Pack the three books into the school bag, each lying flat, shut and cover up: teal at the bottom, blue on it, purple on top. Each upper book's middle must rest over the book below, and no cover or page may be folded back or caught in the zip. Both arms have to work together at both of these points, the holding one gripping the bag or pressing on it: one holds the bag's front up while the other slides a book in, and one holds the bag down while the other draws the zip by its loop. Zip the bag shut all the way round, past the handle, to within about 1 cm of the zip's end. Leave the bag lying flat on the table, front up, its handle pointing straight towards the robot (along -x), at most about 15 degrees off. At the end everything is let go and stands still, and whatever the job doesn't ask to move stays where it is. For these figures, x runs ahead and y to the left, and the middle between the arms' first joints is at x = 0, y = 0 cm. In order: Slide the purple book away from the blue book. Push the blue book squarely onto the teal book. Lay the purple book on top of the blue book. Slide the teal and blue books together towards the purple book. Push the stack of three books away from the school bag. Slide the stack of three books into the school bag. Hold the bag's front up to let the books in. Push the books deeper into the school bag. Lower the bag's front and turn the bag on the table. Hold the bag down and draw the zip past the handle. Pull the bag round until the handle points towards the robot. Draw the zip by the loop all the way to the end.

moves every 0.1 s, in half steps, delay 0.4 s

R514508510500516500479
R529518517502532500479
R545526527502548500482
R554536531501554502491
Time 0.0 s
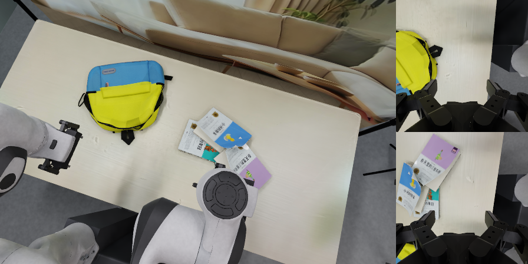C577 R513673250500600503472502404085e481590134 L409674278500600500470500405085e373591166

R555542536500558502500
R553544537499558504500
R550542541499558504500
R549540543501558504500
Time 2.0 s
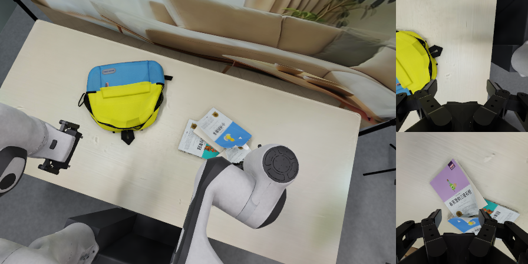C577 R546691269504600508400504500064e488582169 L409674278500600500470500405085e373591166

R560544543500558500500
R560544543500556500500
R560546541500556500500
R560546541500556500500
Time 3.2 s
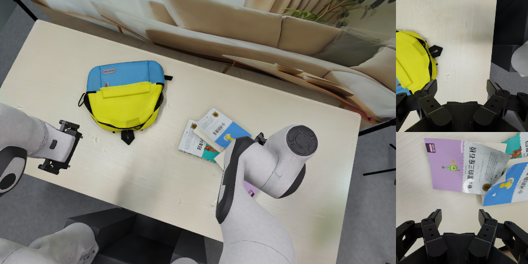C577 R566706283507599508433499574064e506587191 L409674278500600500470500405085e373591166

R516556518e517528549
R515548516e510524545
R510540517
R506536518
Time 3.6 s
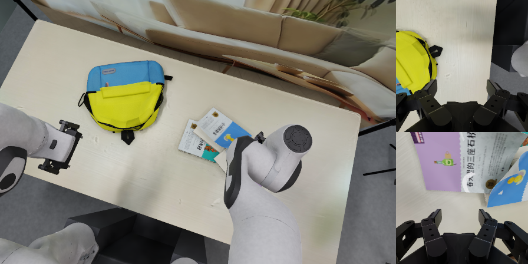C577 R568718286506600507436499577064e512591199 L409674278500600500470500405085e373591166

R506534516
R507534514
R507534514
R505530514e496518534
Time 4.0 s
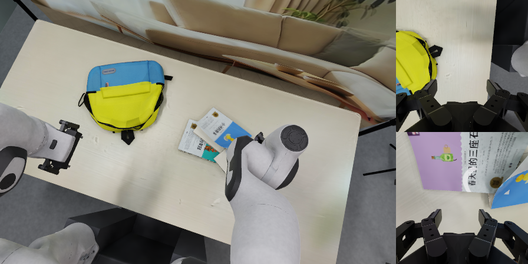C577 R569724287507600506436500577064e513593203 L409674278500600500470500405085e373591166

R505526512e495514530
R504520511
R504516511
R506514510
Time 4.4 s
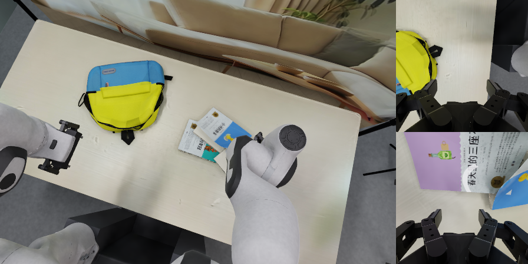C577 R570726287508600506436500577064e514594205 L409674278500600500470500405085e373591166

R506514508
R506514508
R504516507
R504516507
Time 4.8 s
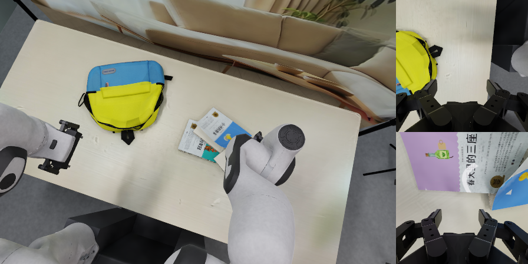C577 R569727288507600506437500577064e513595207 L409674278500600500470500405085e373591166

R504516507
R504516507
R504516507
R504514507
R503510505
R503506503
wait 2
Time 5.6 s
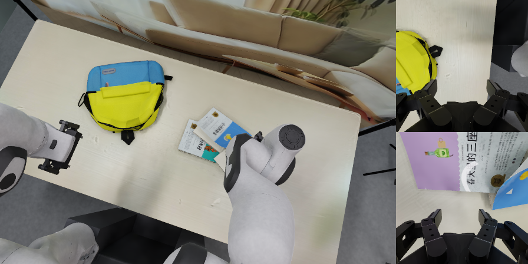C577 R570728288507600506436500577064e513595207 L409674278500600500470500405085e373591166

R500496500
R498496500
R498496500
R499496498
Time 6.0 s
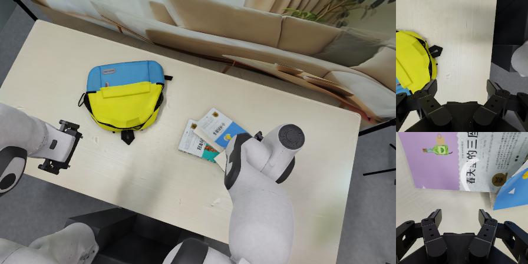C577 R570730289507600506436500577064e514596209 L409674278500600500470500405085e373591166

R499496498
R499496498
R499496498
R499496498
R496524489500504500500
R496548481500506500500
R496548481
R495562478498506500500
R494560482498506500500e498522534
R495548486e491518531
R494544490
R493538494
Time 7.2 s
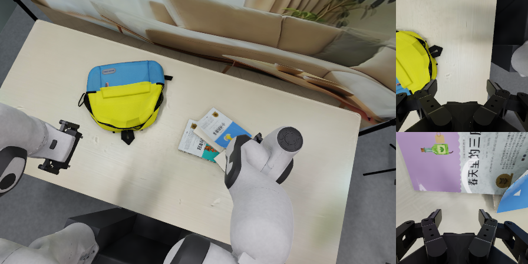C577 R571734288508600506437500578064e514598211 L409674278500600500470500405085e373591166

R495532495
R499528494
R499526494
R499520496e491510519
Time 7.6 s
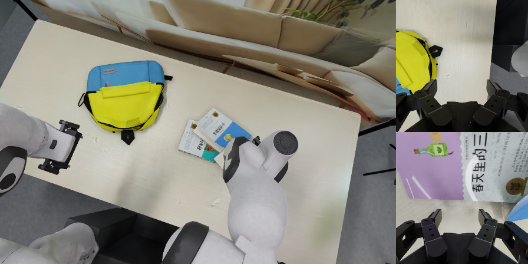C577 R570741286508600505439500579064e514601215 L409674278500600500470500405085e373591166

R499520498e490512518
R498520500
R498522501
R500524500
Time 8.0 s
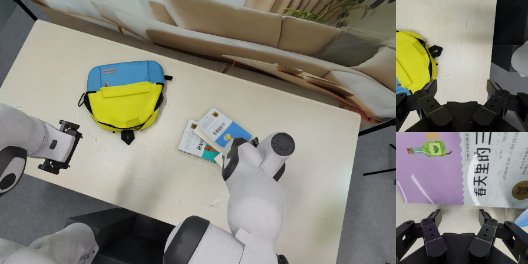C577 R570744286508600505439500579064e514602217 L409674278500600500470500405085e373591166

R500522500
R500522500
R500522500
R500522500
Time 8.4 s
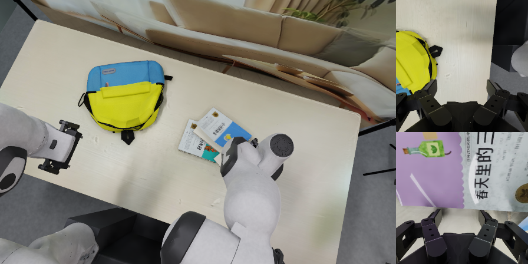C577 R570746286508600506439500579064e513603219 L409674278500600500470500405085e373591166

R500522500
R500522500
R500522500
R500522500
R500522500
R500522500
R500522500
R500522500
R500522500
R500502500
R500482500
R493482494
R482482488
R469486484500488500500
R456490479500476502500
R446490475500464500500
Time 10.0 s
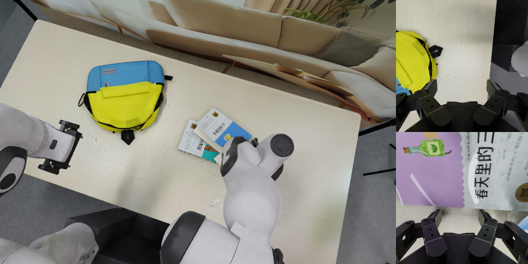C577 R570746286508600506439500579064e513603219 L409674278500600500470500405085e373591166

R442490474500458500500
R441490470500458502500
R440490465500460502500
R441490461500460502500
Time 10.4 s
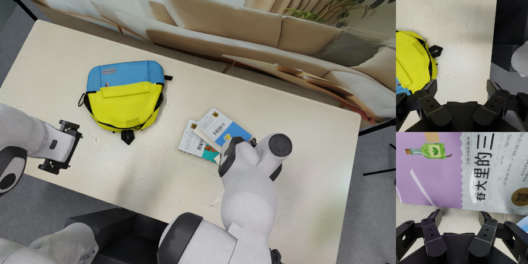C577 R568745286508599506434501575064e512603218 L409674278500600500470500405085e373591166

R442490457500462502500
R445490454500464502500
R446490450500466502500
R449490447500468502500
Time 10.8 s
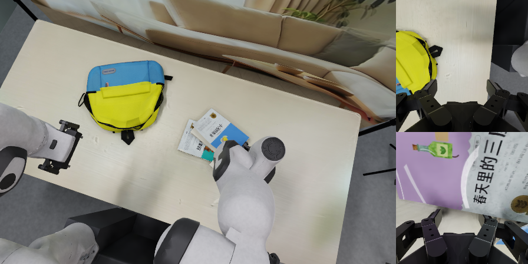C577 R562746284507599508421501561064e511601216 L409674278500600500470500405085e373591166

R449490445500470502500
R452490443500472500500
R454490442500474500500
R457490440500476500500
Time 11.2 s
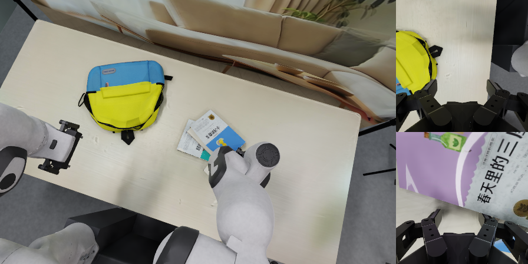C577 R557746281505599509412501548064e511599214 L409674278500600500470500405085e373591166

R457490438500476502500
R461490437500478502500
R466490436500480500500e487474458
R468488437500482500500e485474459
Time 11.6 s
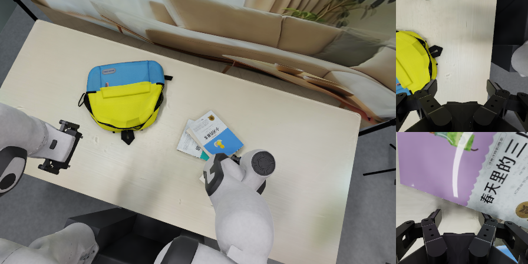C577 R552746276504599510407500537064e511596210 L409674278500600500470500405085e373591166

R468488437500484500500
R468488437500486500500
R470490437500488502500
R472490436500490502500
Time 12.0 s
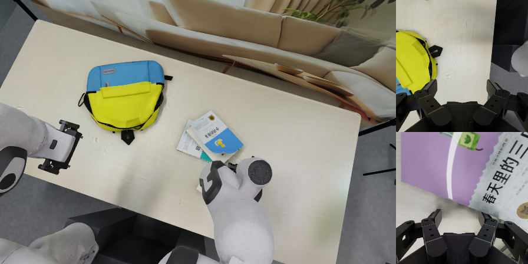C577 R549746269503599510404500527064e511594207 L409674278500600500470500405085e373591166

R474490438500490502500
R476490437502490500500
R476488439502492500500
R476490437502492500500
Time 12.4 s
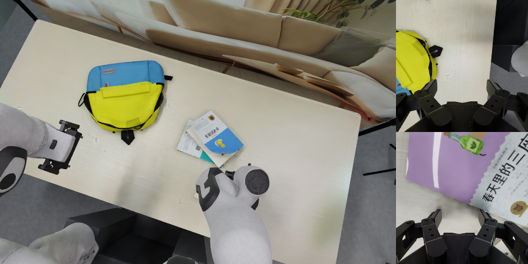C577 R546746263503600509402501521064e510592204 L409674278500600500470500405085e373591166

R476490437500494500500
R478490435
R478490435
R480488436500496500500
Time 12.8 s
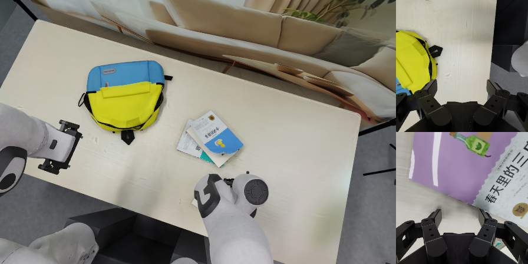C577 R544746256502600510402500517064e509591201 L409674278500600500470500405085e373591166

R482488436
R482490436
R484490437
R484492437500500500500
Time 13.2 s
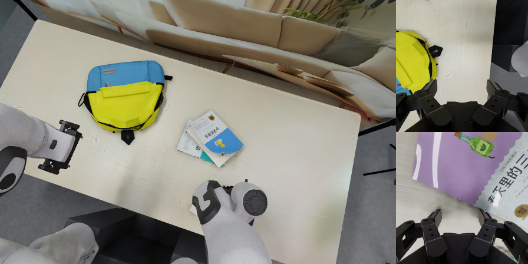C577 R543746249502600510401500516064e509590198 L409674278500600500470500405085e373591166

R486492437
R487492450
R489492450499502498500
R490492455
